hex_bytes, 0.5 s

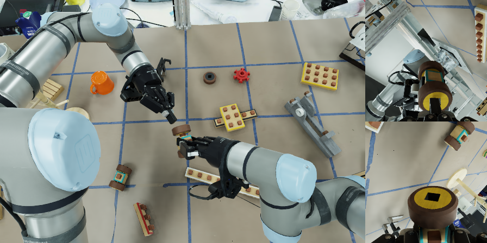R -25 602 217, -68 58 45, -73 -56 -38, 32. L -61 587 279, 53 15 -83, 55 69 47, 0. Camera 802, -5 91 42, 100 5 0

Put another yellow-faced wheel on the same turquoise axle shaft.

800800800800800800FDF7BF82282D823992800FF3
